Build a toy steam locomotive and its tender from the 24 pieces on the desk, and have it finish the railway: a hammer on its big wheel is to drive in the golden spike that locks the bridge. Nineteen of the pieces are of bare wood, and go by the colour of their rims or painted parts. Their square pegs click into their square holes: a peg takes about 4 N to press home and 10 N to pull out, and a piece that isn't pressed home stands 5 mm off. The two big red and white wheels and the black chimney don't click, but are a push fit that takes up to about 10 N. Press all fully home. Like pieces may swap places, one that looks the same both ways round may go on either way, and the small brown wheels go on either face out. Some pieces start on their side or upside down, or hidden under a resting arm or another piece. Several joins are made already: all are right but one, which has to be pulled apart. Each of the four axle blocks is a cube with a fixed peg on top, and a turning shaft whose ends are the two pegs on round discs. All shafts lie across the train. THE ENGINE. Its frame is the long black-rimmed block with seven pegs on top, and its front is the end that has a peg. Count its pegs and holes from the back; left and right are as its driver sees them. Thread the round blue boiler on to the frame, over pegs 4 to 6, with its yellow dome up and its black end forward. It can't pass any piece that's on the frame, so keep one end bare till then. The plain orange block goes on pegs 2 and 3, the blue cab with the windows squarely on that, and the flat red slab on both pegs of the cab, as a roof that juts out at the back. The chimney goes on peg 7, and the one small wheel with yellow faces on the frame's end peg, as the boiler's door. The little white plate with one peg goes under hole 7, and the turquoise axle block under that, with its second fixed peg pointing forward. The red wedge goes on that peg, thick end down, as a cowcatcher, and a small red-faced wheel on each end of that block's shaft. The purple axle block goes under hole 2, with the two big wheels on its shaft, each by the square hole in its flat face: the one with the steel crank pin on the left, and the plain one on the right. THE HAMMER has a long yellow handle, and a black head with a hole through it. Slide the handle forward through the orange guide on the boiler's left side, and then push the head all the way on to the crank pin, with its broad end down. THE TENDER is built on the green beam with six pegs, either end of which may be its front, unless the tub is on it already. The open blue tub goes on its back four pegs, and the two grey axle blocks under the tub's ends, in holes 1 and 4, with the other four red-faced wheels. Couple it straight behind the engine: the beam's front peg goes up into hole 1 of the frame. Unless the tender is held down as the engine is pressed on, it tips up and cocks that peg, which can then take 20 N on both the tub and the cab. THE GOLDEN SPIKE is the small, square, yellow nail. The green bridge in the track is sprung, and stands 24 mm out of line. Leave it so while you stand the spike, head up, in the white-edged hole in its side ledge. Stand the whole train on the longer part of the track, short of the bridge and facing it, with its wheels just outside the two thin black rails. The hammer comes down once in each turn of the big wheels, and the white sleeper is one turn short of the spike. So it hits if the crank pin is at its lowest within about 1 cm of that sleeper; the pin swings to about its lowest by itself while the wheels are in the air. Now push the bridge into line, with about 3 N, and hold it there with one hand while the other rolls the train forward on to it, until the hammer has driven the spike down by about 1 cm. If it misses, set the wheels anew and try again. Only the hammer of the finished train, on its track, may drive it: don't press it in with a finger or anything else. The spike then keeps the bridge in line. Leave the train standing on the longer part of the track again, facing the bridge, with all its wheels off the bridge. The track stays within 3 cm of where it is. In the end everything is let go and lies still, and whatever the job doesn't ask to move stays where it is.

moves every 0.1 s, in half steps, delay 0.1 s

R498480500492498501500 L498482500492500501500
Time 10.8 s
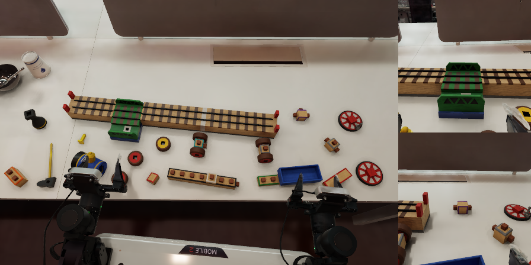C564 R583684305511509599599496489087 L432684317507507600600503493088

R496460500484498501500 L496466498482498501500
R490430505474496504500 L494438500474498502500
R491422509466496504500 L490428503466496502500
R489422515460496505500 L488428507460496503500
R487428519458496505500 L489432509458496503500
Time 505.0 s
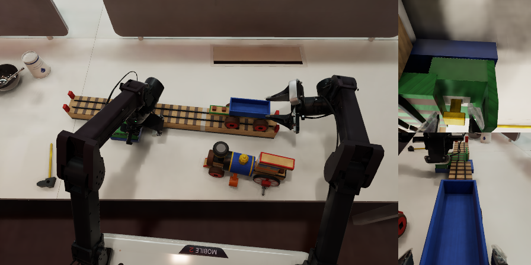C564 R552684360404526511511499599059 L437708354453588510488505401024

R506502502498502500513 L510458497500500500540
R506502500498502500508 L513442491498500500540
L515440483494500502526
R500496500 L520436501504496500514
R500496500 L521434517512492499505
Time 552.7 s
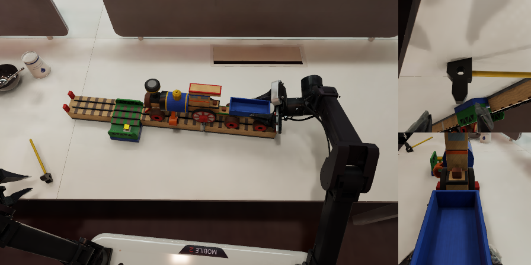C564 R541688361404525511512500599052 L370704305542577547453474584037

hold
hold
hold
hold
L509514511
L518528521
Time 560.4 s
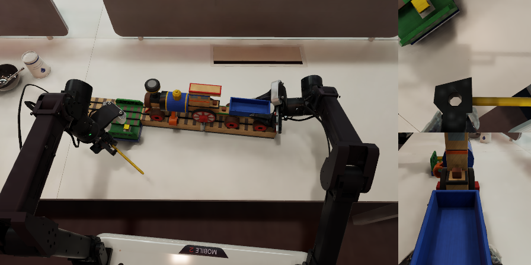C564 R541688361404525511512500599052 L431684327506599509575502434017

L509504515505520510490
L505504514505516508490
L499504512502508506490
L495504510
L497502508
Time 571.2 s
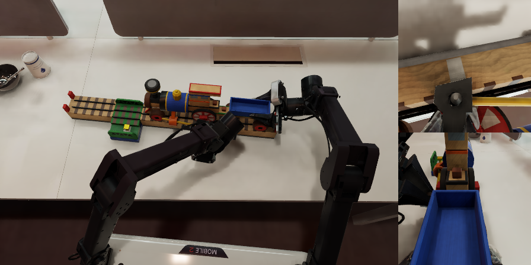C564 R541688361404525511512500599052 L505703355489575566403476511018

L496500502
L496500502
L496500504
L496500504
L496500502
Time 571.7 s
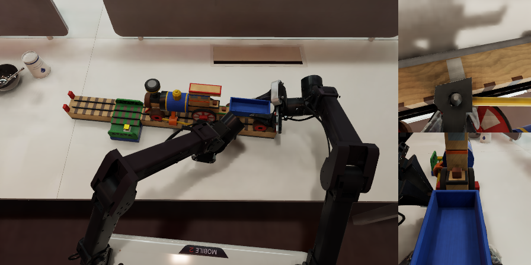C564 R541688361404525511512500599052 L505703355488575566403476510018

hold
L498498502
L498498502
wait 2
L498498502502498500514
L498498502502498500509
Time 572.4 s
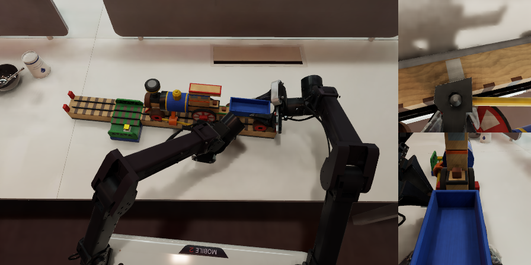C564 R541688361404525511512500599052 L505703355488574566404475509018

L500500502500500500506
L506506496
L508506493
L506506494
L504504496
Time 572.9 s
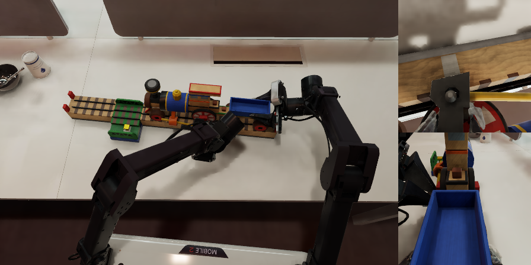C564 R541688361404525511512500599052 L504703356487573567403475508026

L502504496
L502502496
L500502498
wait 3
L503486486
L504470472
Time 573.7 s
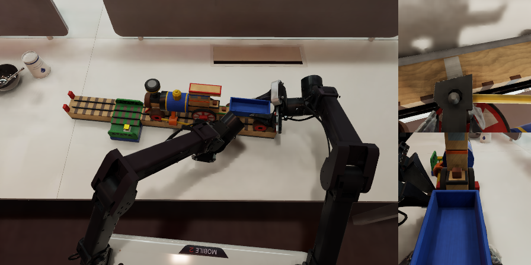C564 R541688361404525511512500599052 L504703355487574566403476509026

L505456462
L503446462
L480450471502494498500
L460456479502492498500
L435468491500490496500
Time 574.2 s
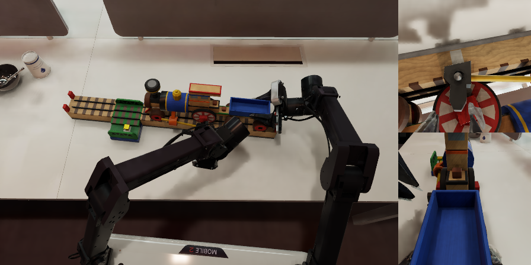C564 R541688361404525511512500599052 L504694346488575565403477509026

L422482498500490494500
L428490501500492494500
L432494503501494492500
L434500501499494490500
L426504503499494490500
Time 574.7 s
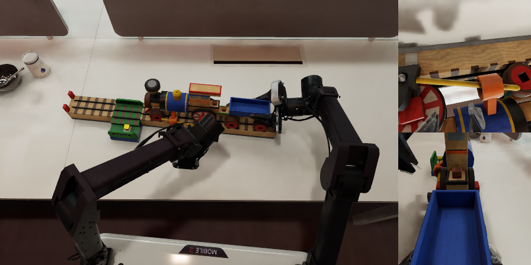C564 R541688361404525511512500599052 L486692345487577563402481502026

L428508501501494490500
L430512499503494492500
L432514499503496492500
L432516497503496492500
L431518495503496492500
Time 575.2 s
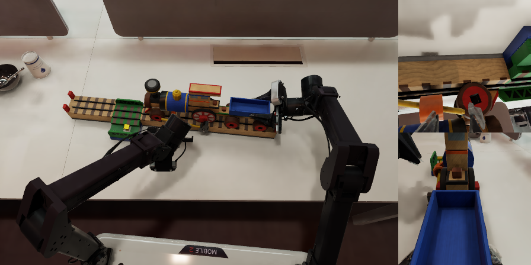C564 R541688361404525511512500599052 L469696344487578562401487497026

L433520493505496492500
L435522491507496491500
L437524489507496491500
L437524491507496491500
L437526489507496491500
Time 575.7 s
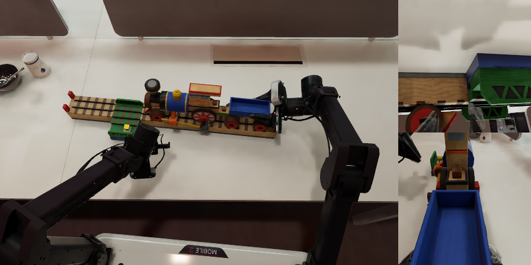C564 R541688361404525511512500599052 L452702340489577563401493491026

L439526486510496493500
L443526486512496493500
L445524492512496495500
L452520497512498495500
L464514503512500497500
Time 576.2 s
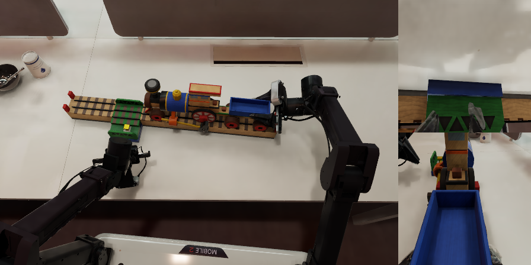C564 R541688361404525511512500599052 L437710336489574566401498486026

L475506516510500497500
L484502527510500499500
L488500529508500499500
L494498527
L500496522
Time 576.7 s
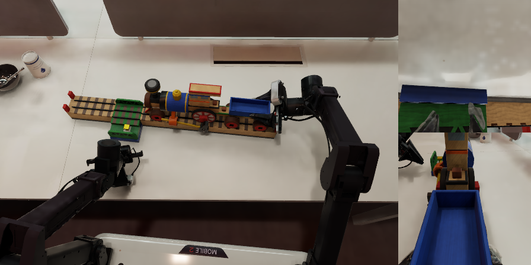C564 R541688361404525511512500599052 L431713338489571569401500485026

L502492524
L502492522
L502494522
L502494522
L501494516
